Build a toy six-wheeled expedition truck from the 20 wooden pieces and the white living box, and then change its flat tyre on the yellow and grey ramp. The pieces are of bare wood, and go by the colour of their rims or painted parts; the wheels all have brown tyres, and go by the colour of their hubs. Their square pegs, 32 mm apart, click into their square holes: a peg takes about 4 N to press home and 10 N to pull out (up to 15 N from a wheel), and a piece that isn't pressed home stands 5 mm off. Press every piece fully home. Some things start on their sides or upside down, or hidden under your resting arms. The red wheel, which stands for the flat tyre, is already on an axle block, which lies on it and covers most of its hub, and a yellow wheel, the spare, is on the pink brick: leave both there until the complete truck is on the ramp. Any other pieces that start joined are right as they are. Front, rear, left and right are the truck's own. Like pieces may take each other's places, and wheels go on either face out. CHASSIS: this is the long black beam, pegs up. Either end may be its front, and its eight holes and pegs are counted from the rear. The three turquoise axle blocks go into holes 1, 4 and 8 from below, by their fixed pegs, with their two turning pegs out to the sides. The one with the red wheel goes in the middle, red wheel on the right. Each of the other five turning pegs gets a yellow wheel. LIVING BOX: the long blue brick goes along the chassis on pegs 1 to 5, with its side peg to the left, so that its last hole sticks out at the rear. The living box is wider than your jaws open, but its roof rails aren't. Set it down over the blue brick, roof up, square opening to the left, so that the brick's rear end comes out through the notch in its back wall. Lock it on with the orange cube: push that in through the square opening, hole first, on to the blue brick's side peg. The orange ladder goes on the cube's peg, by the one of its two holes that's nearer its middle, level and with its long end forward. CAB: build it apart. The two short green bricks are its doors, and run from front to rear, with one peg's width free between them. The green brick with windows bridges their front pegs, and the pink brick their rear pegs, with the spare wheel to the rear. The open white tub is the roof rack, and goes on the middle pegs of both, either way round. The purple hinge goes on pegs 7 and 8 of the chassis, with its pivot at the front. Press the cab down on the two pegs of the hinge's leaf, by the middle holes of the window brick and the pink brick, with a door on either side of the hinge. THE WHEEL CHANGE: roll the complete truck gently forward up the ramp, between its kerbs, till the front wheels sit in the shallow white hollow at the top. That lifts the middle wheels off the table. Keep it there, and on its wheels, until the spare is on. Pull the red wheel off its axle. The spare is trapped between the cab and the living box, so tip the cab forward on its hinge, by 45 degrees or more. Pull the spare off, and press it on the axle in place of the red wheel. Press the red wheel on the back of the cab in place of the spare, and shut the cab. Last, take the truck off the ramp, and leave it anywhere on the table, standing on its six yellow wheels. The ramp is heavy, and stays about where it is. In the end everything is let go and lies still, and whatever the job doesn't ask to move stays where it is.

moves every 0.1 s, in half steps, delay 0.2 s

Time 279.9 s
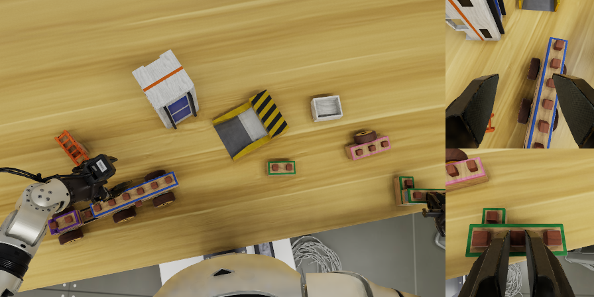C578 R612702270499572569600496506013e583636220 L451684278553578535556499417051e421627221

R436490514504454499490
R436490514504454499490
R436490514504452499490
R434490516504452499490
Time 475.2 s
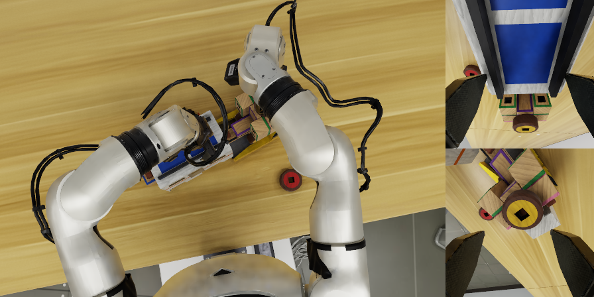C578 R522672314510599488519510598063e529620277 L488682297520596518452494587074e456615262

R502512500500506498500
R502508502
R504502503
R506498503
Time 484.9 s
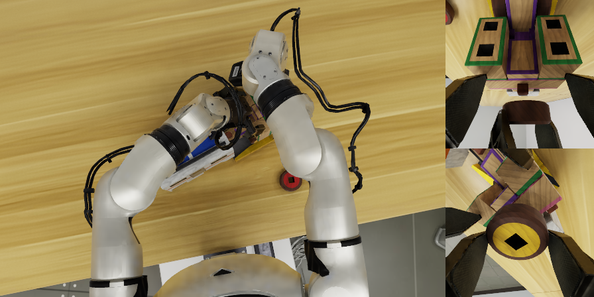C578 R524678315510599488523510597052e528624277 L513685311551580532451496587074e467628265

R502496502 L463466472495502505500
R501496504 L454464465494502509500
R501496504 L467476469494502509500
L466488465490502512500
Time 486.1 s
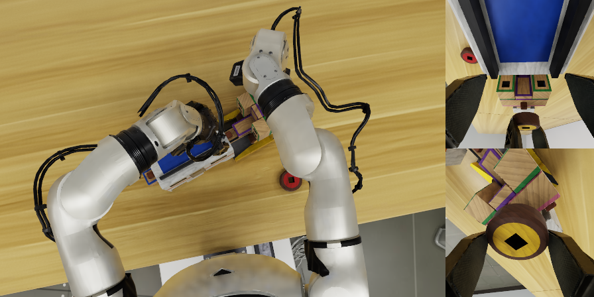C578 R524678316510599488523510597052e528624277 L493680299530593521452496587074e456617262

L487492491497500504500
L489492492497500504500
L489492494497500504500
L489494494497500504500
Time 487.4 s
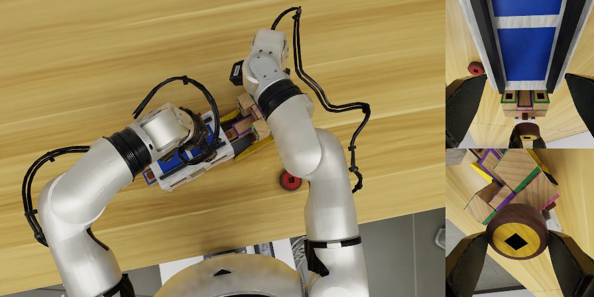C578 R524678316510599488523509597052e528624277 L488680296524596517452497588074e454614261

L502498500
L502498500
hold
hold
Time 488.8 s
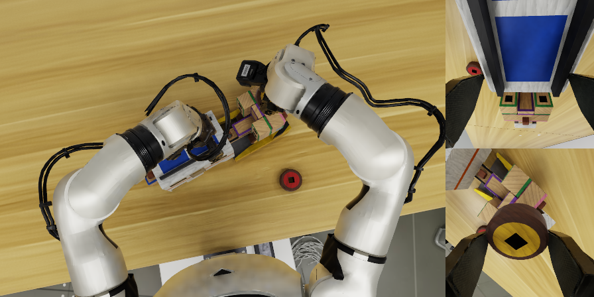C578 R523669313489599510532494594052e548613274 L490682297523596515451498587080e458616263

R471502452530502536490 L494504501
R473506452529502538490 L494504501
R472506456531502539490 L496502501
R474508456531504539490
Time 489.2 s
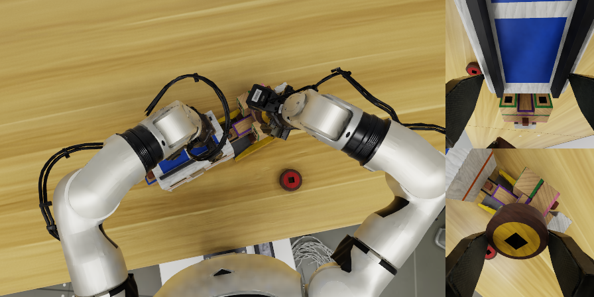C578 R523674304471591529541484590052e564619267 L490682297522596515451498587080e458616263

R476510457533504539490
R478518455533504539490
R480520457537504540490
R482524458535504539490
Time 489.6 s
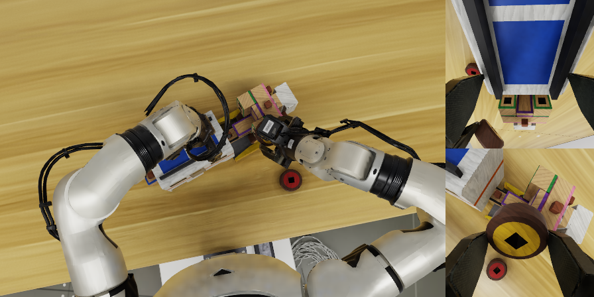C578 R523678297459580544549479584052e574624258 L490683297522596515451497587080e458616263

R483522462536504537490
R484524464536504537490
R486528465536506537490
R490534468536508537490
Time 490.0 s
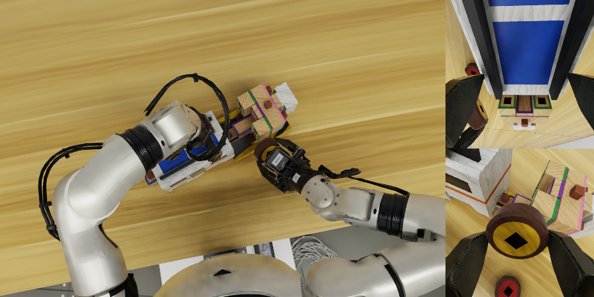C578 R522687289446558561559474576052e578633249 L490683297522596515451497587080e458616263

R490536469534508535490
R491538474532508535490
R494540477530510532490
R489550484525508527490
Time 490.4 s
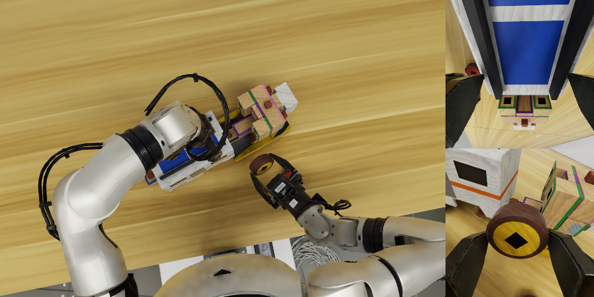C578 R520695284440532574569473567052e576648244 L490683297522596515451497587080e458616263

R483558491520508522490e441588458
R489552496515508517490e442572464
R491544502507506507490
R490532508
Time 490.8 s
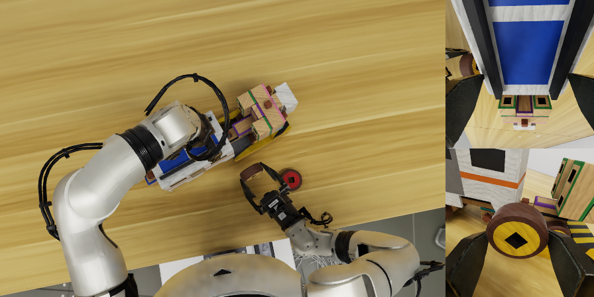C578 R515705283440512579575475561052e567663240 L490683297522596515451497587080e458616263

R487528506
R489524504496504501490
R493522503495506503490
R496518501495506503490
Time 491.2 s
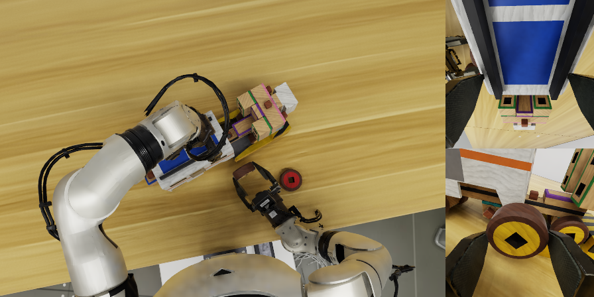C578 R511709284439510579574473561052e560669239 L490683297522596515451497587080e458616263

R498516500495504503490
R498514502495504503490
R496514499495504503490
R496512499495504503490
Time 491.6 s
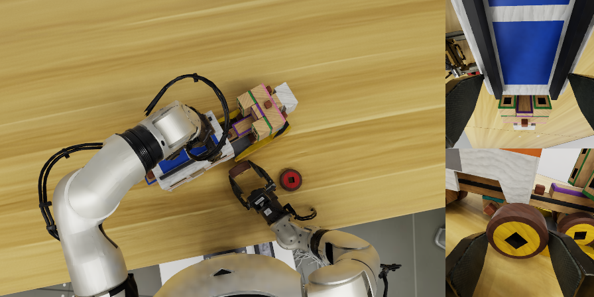C578 R509712286439510579574473561052e556671239 L490683297522596515451497587080e458616263

R500508498495504503490
R503506496497506504490
R503504493497506506490
R503502493495504505490
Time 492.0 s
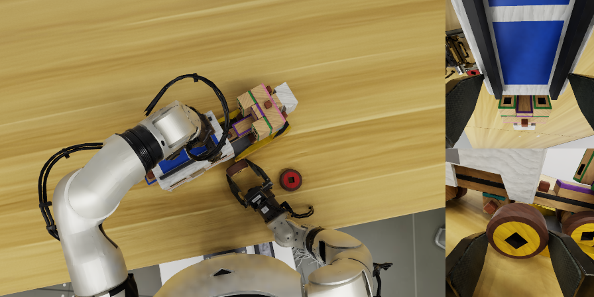C578 R508714287439510579574472561052e553672240 L490683297522596515451497587080e458616263

R505500493495504503490
R502502490495504503490
R502504492
R503502496
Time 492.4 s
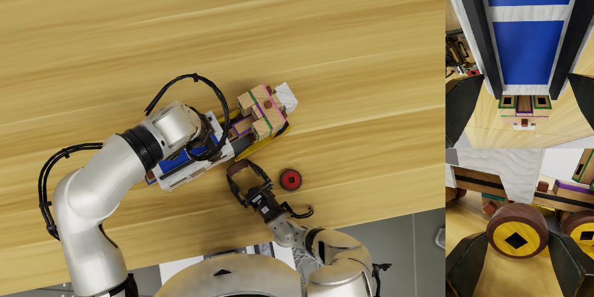C578 R508714286440510579575474561052e553672239 L490683297522596515451497587080e458616263

hold
hold
hold
hold
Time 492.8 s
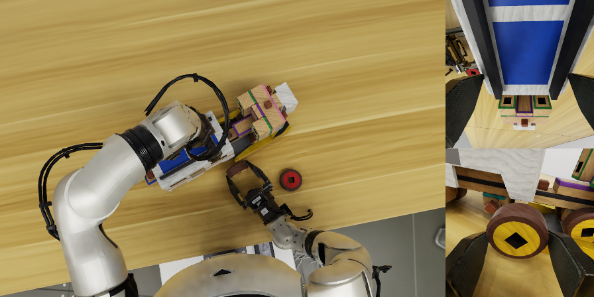C578 R508714286441510580576475560052e553672239 L490683297522596515451497587080e458616263

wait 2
R481506490 L500500500500500500460
R461510482 L500500500500500500460
R447514478500500500490 L500500500500500500460
R451514478 L500502500498500500460
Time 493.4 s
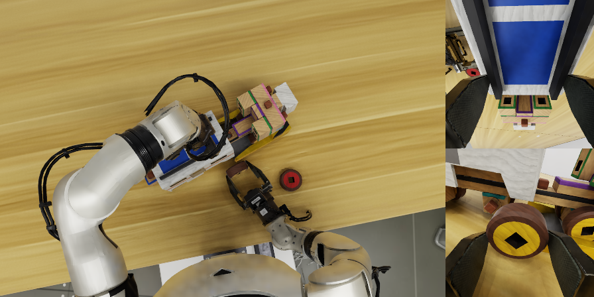C578 R506715285442510581577476559052e551673238 L489683297522596515451497587064e458616263

R467512483 L500500500498500500460
R478508496 L500500500500500500460
R480504508
R482500509
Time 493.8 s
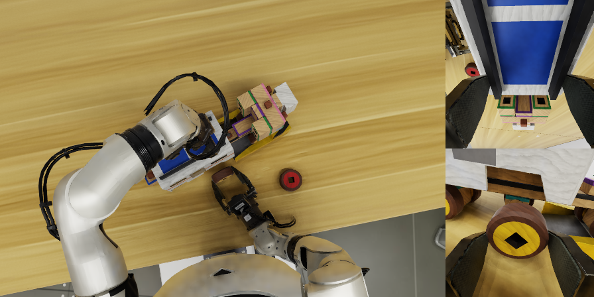C578 R500716283443510581578475558052e545675237 L489683297522596515451498587064e458616263

R488498512
R487498514
R487496516
R487496516
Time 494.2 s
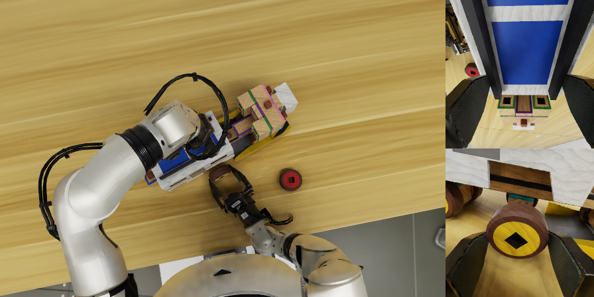C578 R498717285442511581577474559052e542675238 L489683297522596515451498587064e458616263

R487496514
R487496516
R490496510
R493496507
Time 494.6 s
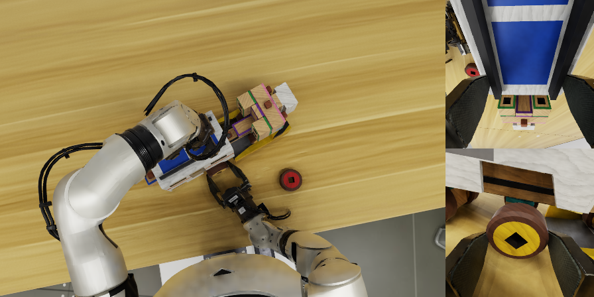C578 R497717287442511581577474559052e541675239 L489683297522596515451497587064e458616263

R493496503
R492496500
R492494500
R492494500
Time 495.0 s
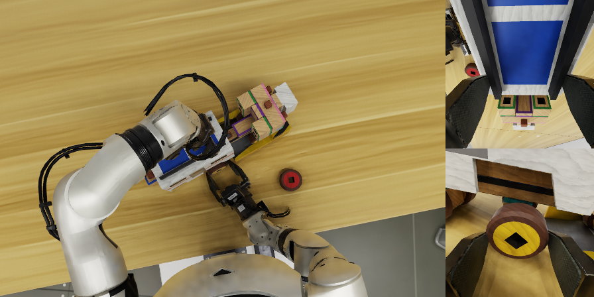C578 R497717288442511581577474559052e539675239 L489683297522596515451497587064e458616263

R492496500
hold
hold
hold
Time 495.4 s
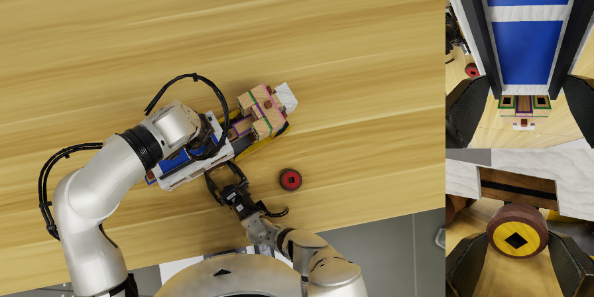C578 R496717288441511580577475559052e539675239 L489683297522596515451497587064e458616263

hold
R496498497500502502490
R497498493
R497498495
R494502497
R496504497
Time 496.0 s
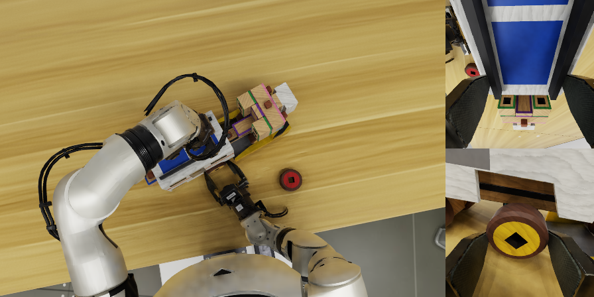C578 R495716288443509581578476558052e539675239 L489683297522596515451497587064e458616263

R500504498
hold
hold
hold
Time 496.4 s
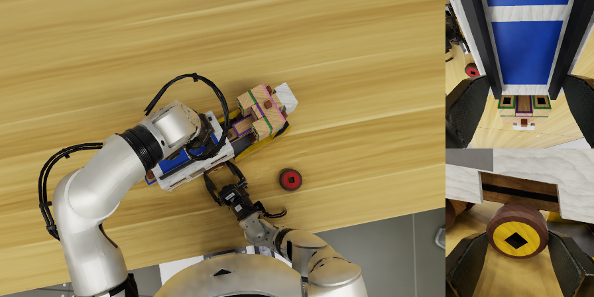C578 R495716288443510581578476558052e539675239 L489683297522596515451497587064e458616263

hold
R503504496500500498490
R505506493503500496490
R505506497
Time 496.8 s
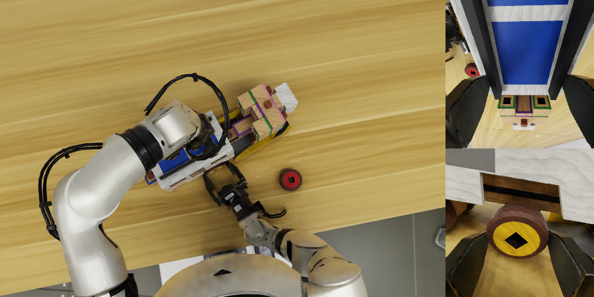C578 R495716288442510581578476558052e538675239 L489683297522596515451497587064e458616263

R498502498
hold
hold
hold
